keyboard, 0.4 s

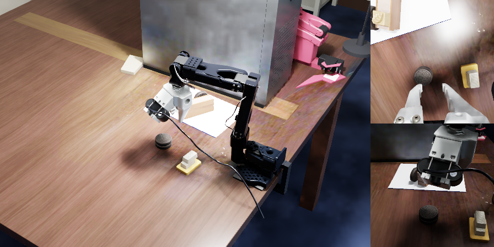R -18 735 974, 0 100 9, 58 7 -81, 27. Camera 833, 0 62 79, 100 0 0

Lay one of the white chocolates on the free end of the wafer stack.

> d15 f6 s45 k1 q6 l1
